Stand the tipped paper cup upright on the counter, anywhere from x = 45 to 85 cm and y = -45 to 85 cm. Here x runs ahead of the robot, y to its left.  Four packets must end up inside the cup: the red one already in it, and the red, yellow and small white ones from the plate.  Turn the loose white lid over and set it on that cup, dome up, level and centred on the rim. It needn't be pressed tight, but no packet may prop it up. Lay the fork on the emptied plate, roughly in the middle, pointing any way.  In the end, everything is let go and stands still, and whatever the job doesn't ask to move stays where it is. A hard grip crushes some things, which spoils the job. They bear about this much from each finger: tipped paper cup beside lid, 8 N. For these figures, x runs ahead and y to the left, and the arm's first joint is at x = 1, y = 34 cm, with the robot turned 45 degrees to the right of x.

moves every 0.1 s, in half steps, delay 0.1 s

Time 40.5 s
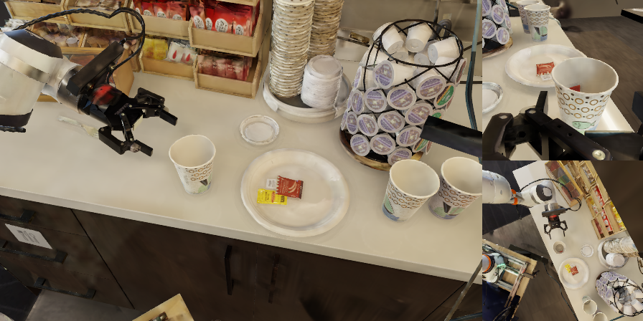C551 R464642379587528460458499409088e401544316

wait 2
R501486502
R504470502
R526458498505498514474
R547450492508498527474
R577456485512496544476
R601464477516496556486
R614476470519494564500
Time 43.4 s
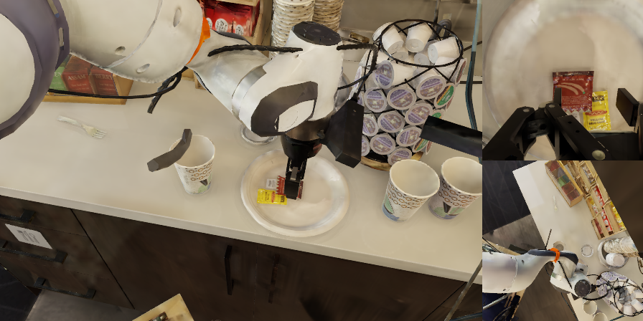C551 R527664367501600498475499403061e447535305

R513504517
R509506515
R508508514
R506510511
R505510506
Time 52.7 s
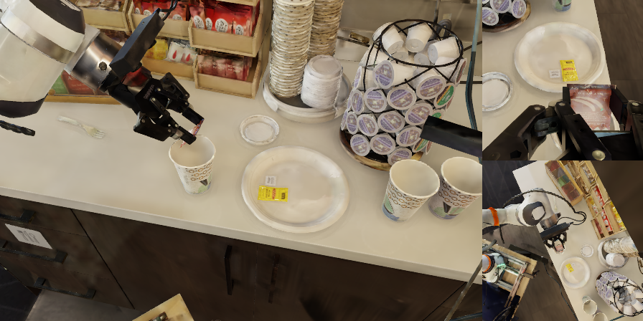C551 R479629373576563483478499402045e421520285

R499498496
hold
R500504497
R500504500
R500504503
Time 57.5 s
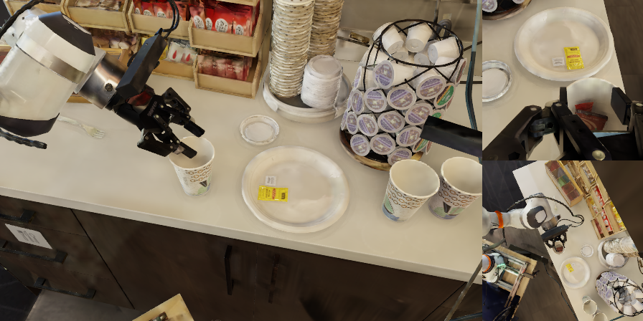C551 R479637374575564485479503402049e421522289

R535466483496498528494
R562492475498496540500
R586514474502494552500
R595526469504492558500
R594530468507492561500
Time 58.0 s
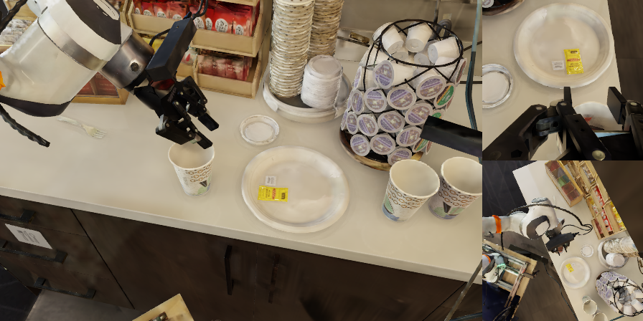C551 R490635372559580487479499402043e426519283

R588532470508490559500
R583532473510488558500
R582534479509486557500
R586542487509486554500
R592552494509486551500
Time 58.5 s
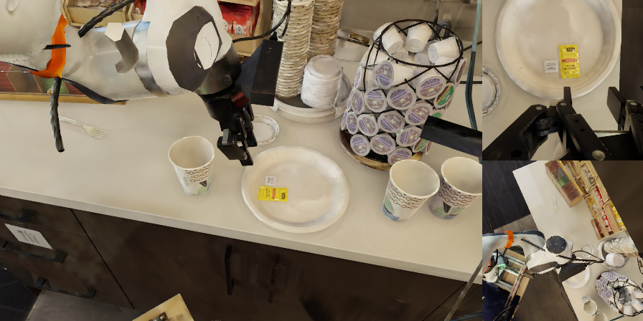C551 R506639365523597495483499401043e433520282

R590570501508488542500
R582588505504488538500
R553610510500490526500
R528626516498490517500
R510614520496492508500
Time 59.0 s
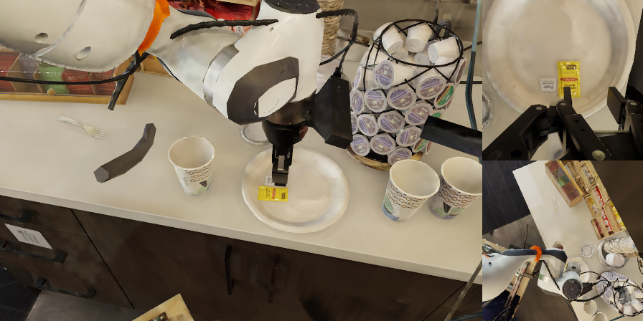C551 R519653362502600501486501401043e440526293

R505594519498492504500
R506560518498494501500
R508530514
R510512513
R507504512
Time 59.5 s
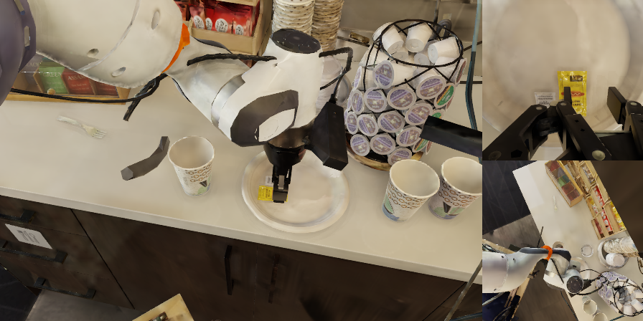C551 R519664363501600499488499401043e444531301

R506504511
R503506508
R502508506
R502508503
R501508502
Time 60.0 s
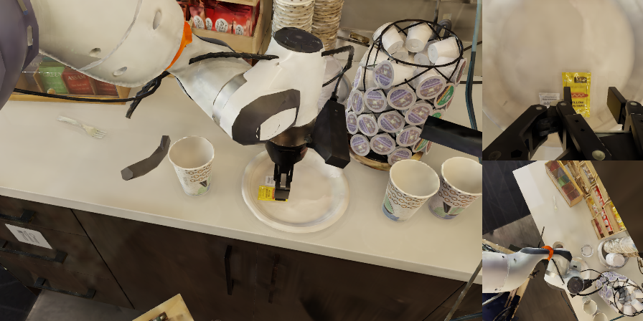C551 R520664364501600500489500401043e444532302

R501504502
hold
hold
R497496500
R496496498
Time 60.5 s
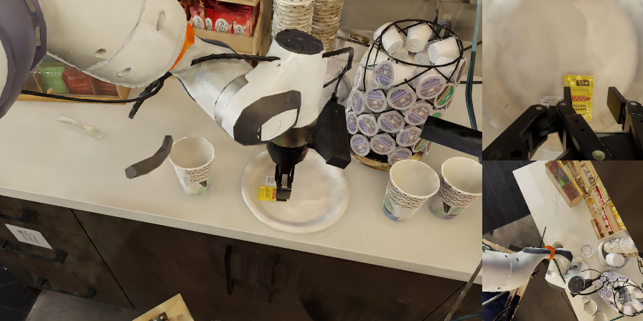C551 R520665364500600500490500401043e444533303

R496498498
R496498498
R496498498
R497498500
R499496498
R502502506500496500500
R508508514500492500500
R509516515500492500500
R510524513
R509532508
R509536505
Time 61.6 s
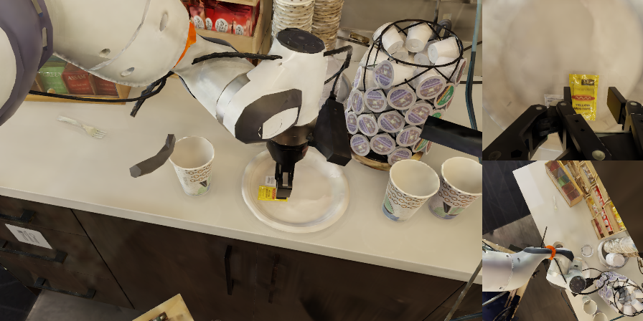C551 R520666366499600500493500400043e445534304

R509532505
R509528505
R512524506
R512520506
R512516506
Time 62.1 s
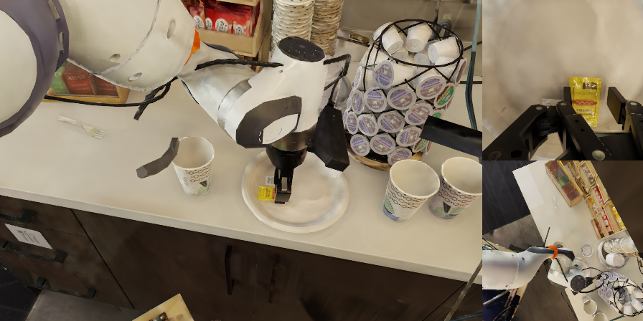C551 R520670366498600499493499400043e446535305

R512514506
R512512506
R512510506
R512510506
R512510506
R509510505
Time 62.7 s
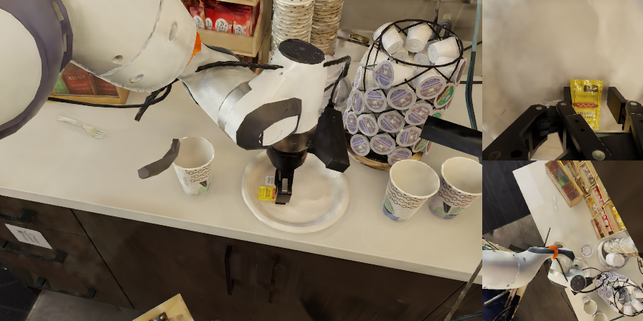C551 R520671366499600499493499400043e446536306

R505508504
R504504502
hold
hold
R499498498500500500476
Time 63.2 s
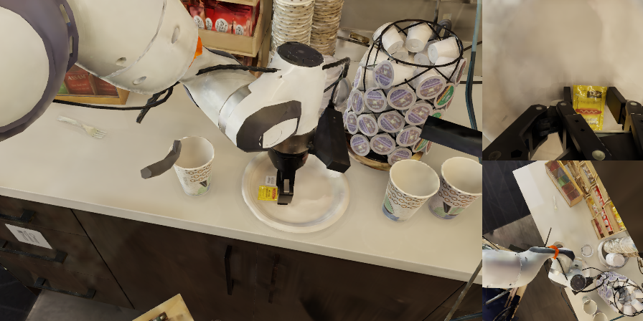C551 R521672367500600500493500400043e447537307

R499498498500500500476
R499498498500500500478
R496500495498500501487
R496500495498500501488
R496500495498500501488
R496500495
R496500495
R496500495
R496500495
R496500495
R496500495
R496500495
R496500495
R496500495
R498500497
R498500497
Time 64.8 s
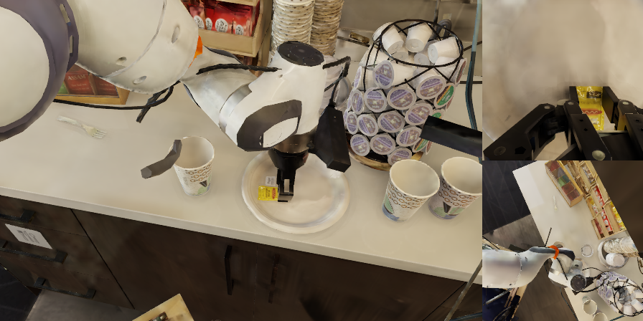C551 R521671367500600500493500400031e447537307

hold
hold
R499484498
R499468498
R500428500
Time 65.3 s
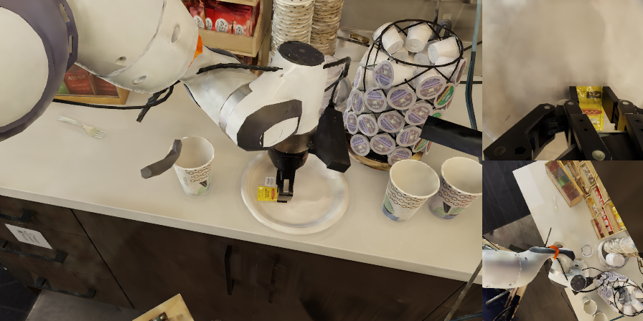C551 R520671366499600499493499400031e446535305

R505388504
R499342508504502492490
R491312512504502489490
R462322517504502479490
R437346516502502470490
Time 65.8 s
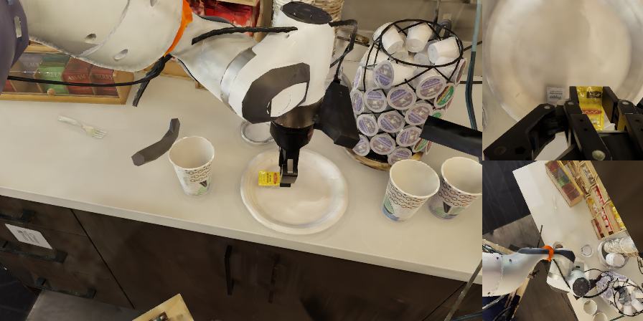C551 R521649366502600497495498400031e441528297

R408392518502504460490
R387430517503502455490
R379458518506502449490
R378474519509500450490
R376480523512500450490
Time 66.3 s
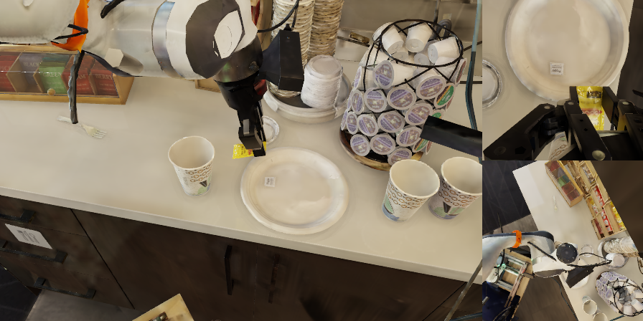C551 R504635368530595491494493400031e432520283

R376480526512498450490
R387478527513498455490
R396478523511500459490
R421478519511500469490
R442480517510500477490
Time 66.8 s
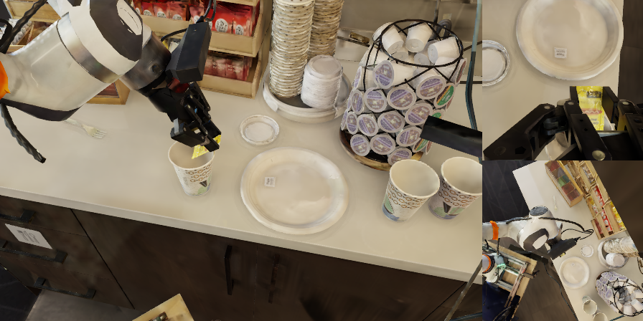C551 R484634371557582492493495400031e427518277

R465482514509500485490
R481484512509500493490
R489486511510500497490
R490488510509498498490
R489488511509498498490
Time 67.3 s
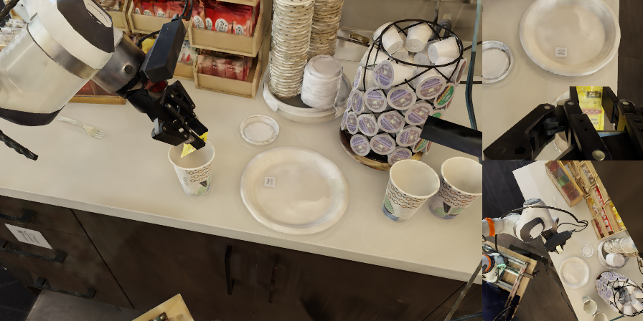C551 R481634371561579492492496400031e425518277

R489488511509498498490
R487490510507498499490
R488494507506498501490
R492498503
R497500502
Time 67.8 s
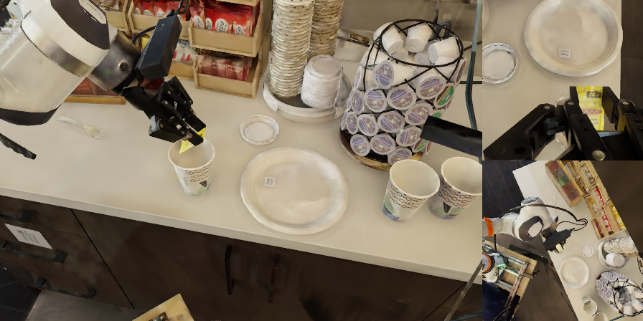C551 R480632372562578495493499400031e425517276

hold
R500504503
R502504503
R504502502
R504502502
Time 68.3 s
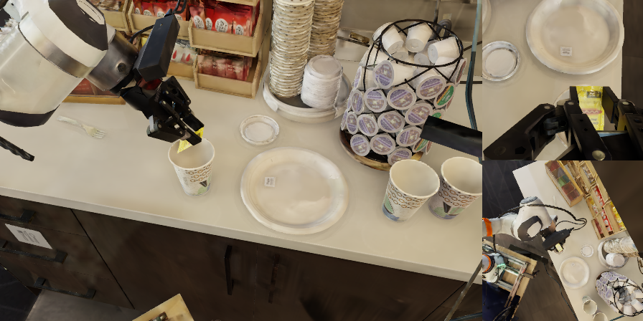C551 R480632373562579496493500400031e425517276

R504502502
R504502502
R504502502
R504502502
R504514502
R504528502
R503544500
R503558500
R501564502
R502564503
R502560503
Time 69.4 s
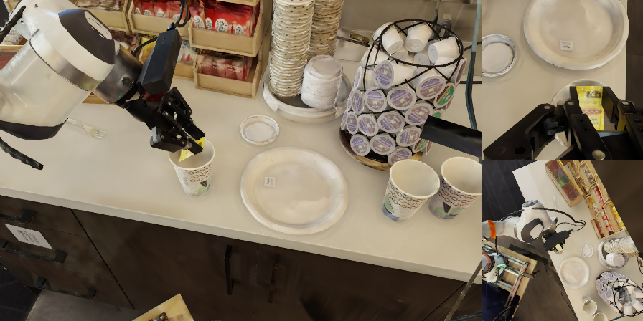C551 R480640372561579496494500400031e425518280

R504554505
R505538504
R505522504
R505510504500500500514
R504502505500500500505
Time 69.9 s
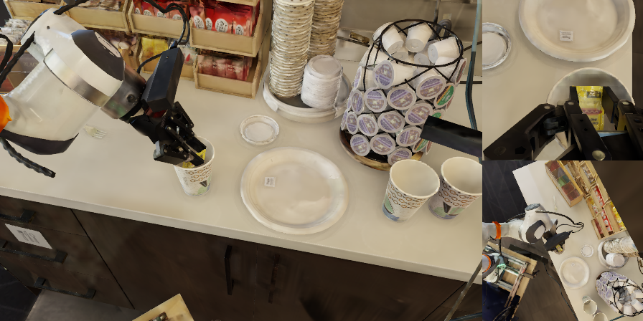C551 R480647372561579496494500400031e425520285

R504502505500500500505
R504500505
R504500505
R502500503
R501500504
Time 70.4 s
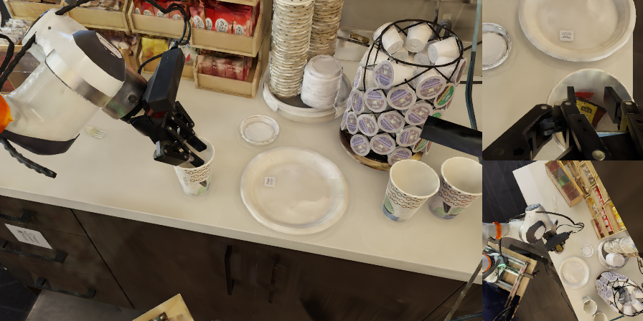C551 R480647372561579496493500400036e425520285

R501500504
R501500504
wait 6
R497484500
R496468498
R493444498
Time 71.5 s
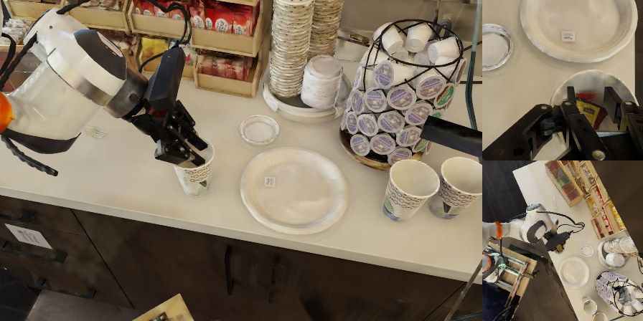C551 R480647374561579496494500400036e425520285

R488424494
R494420489506512505494
R499426486514522512494
R521450484527544522495
R544472481539562531500
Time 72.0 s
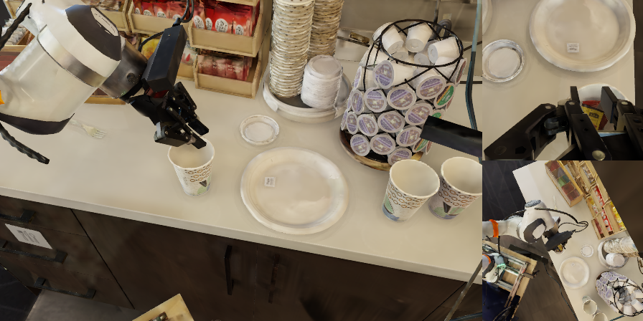C551 R482636375559581497486507401030e426519280

R565488485547580537500
R574496491552592541500
R576500497549600543500
R576504504546604543500
R575512512538606542500
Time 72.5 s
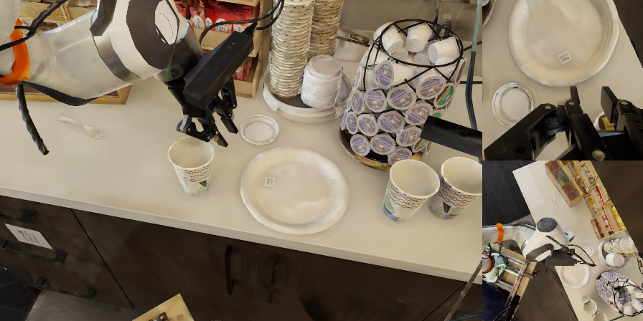C551 R497634372534594497433522429030e430519279

R576520517532608541500
R575536518522606541500
R573550516515606542500
R559580515508588537500
R546606517503572530500
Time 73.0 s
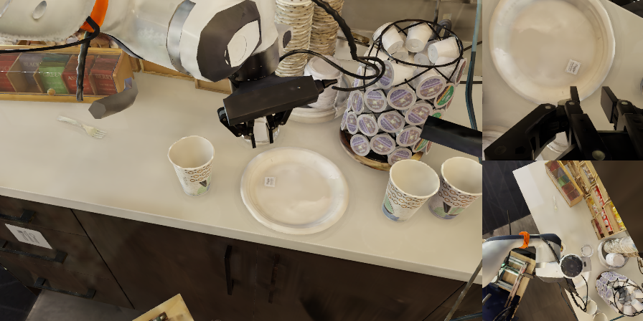C551 R512639373509600501401509488030e435524290

R522632516499544521500
R504644515497526512500
R493622518498514507500
R489596519499506506500
R491552517501504504500
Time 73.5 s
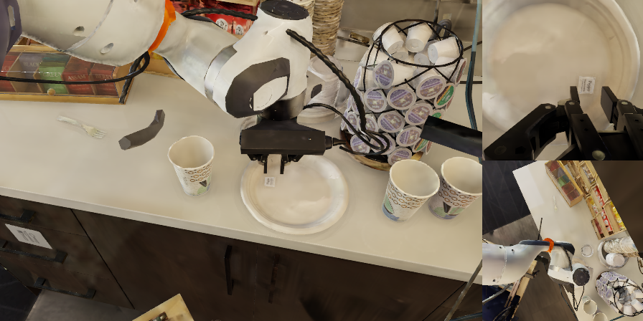C551 R516662373502600498400502506030e441532304

R492520516504504505500
R493502513504502505500
R491496512505502506500
R487498510505502506500
R486500508505502506500
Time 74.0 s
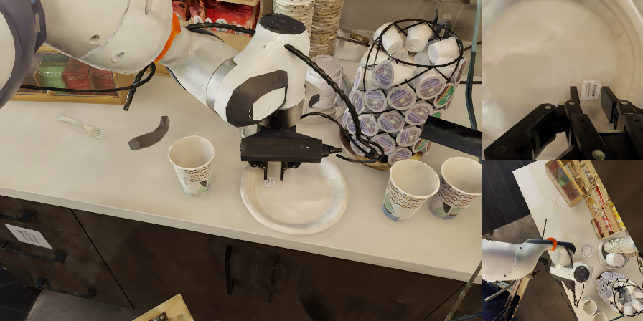C551 R516665374502600499400502507030e442535307

R486500505502502506500
R490498503
R493496501
R494496499
R496498498
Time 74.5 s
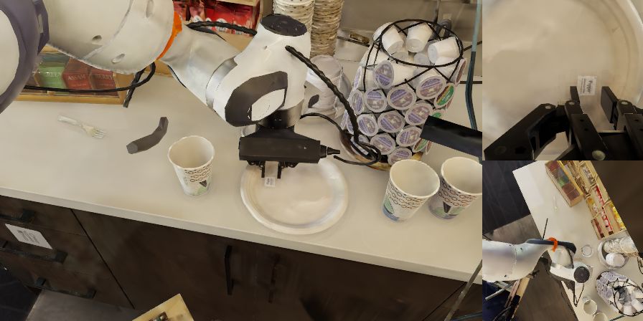C551 R515665375500600500400500508030e442535307

R498498497
hold
hold
hold
hold
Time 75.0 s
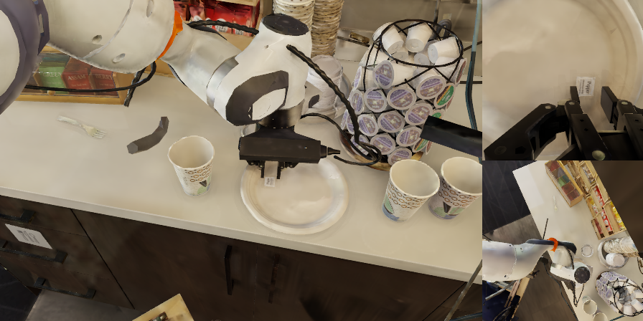C551 R515665375499600500400500508030e442535307

R500510500
R500522500
R500530500
R502538499
R503538498
R507534499
R508530501
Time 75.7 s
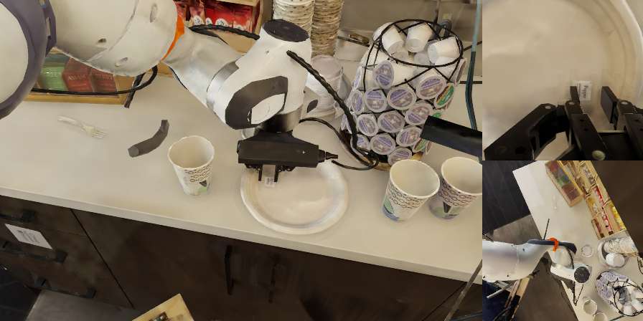C551 R513668374497600499400498508030e443536308

R510526503
R511522504
R511518504
R511516504
R511514504
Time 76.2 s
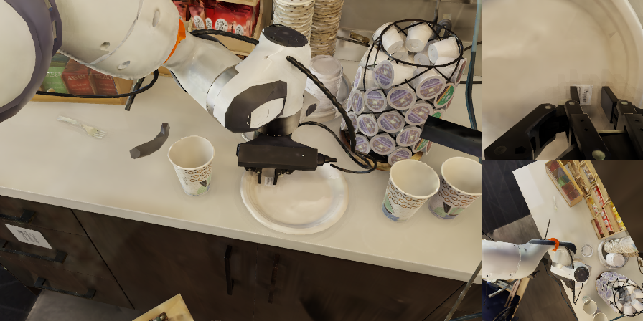C551 R513669374497600499400497508030e443537309

R511514504
R510514503
R506512501
R503506500
hold
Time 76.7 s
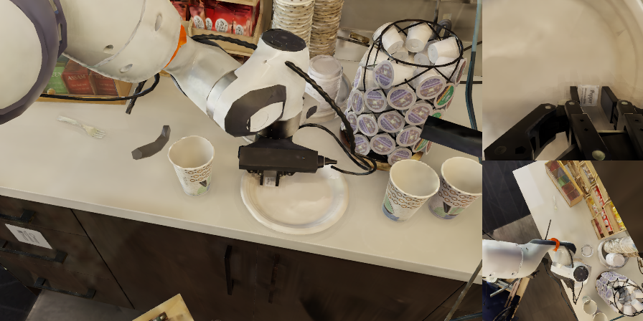C551 R515671375499600500400500508030e443538310

R500500500500500500477
R500500500500500500477
R499500498500500500479
R497500500500500500488
R497500500500500500488
